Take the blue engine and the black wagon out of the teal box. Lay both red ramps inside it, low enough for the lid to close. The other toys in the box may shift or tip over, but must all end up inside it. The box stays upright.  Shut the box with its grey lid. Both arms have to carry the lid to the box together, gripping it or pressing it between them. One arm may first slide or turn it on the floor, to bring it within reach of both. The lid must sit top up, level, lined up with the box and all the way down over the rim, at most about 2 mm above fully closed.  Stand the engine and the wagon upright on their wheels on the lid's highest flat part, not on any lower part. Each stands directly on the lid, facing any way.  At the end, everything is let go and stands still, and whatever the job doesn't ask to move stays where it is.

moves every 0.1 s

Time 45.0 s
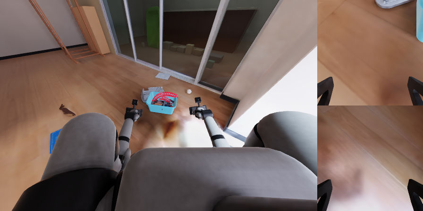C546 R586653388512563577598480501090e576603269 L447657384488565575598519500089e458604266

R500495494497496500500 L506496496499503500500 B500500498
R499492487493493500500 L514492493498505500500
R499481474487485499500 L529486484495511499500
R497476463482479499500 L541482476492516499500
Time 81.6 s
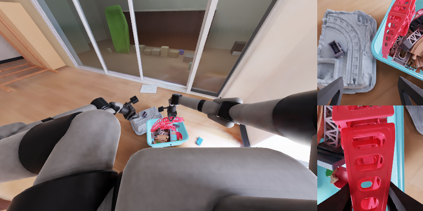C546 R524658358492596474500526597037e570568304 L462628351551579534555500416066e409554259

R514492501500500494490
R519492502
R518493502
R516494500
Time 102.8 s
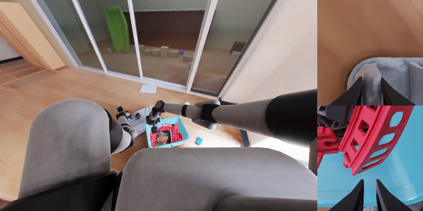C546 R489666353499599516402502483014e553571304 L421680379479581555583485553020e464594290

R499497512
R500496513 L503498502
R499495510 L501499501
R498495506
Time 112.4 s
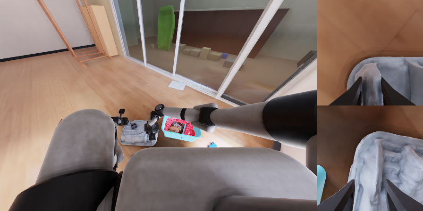C546 R488665331503599484401501488036e552571304 L426677371517582555598485492020e451599273

L504501500
L504501500
L503501500
L501500499
hold
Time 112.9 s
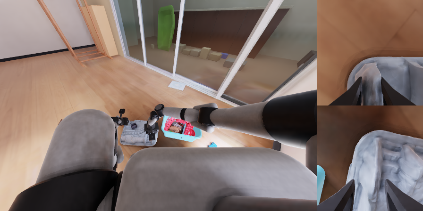C546 R488665331503599484401501488036e552571304 L427677371518581555598485491020e451599272

R500501498 L502501499500500502490
R500503497 L503501499501500504490
R500504495 L502501499501500505490
R500504495 L503502500500500505490
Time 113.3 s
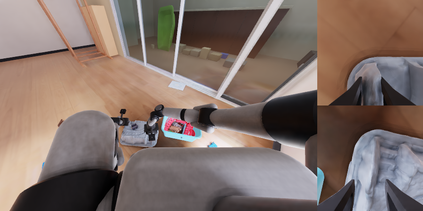C546 R487666330502599483401500488036e552571303 L428677371515582556599489490020e451600271

R500502497 L502501500500499505490
L503501500501499505490
L502500500501499503490
hold
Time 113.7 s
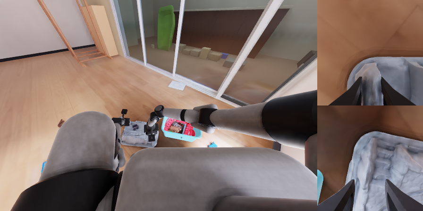C546 R487666329502599483401500488036e552572303 L428678371511582556599494490020e453601270

hold
hold
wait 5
R501508499499502500500
R502514498
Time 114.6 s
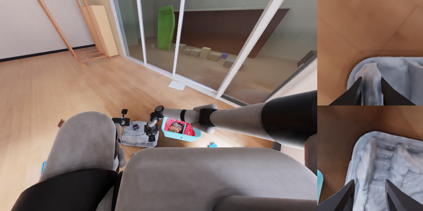C546 R488668329502599484401501488036e552572303 L429678371510582556599494490020e453601270

R503516496499503499500
R500512498
R496508500
R497507499
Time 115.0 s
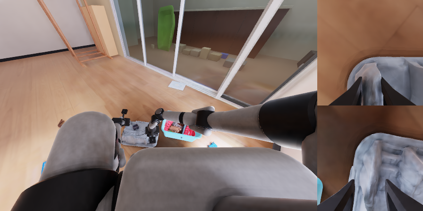C546 R489673329503599484400502491036e549574302 L429678371510582556599494490020e453601270

R498504498
R499505498
R499506499
R499507498
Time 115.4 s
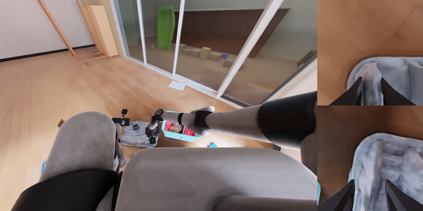C546 R489676329503599484400502491036e547574301 L429678371510582556599494490020e453601270

R498505497
R498502498499500501464
R498500498499500501464
R499500499499500500480
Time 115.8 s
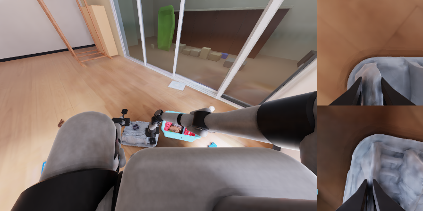C546 R489677329502599484400501491006e546575301 L429678371510582556599494490020e453601270

R500500499499500500495
R500500499499500500495
R500500499499500500495
hold
